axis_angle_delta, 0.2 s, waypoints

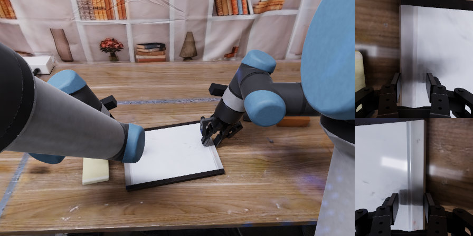R 542 -65 31, -5 33 -94, 14 -93 -33, 33. L 504 192 32, 5 -33 -94, 15 -93 34, 33. Camera 28 64 646, 71 -3 -71, -5 -100 0

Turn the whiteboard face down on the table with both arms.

right position: -0.5 2.5 2.5; rotation: 0.86 -0.02 0.50 0.7; gripper: 3.2
left position: -0.5 1.3 2.4; rotation: -0.56 0.04 -0.83 0.6; gripper: 3.2
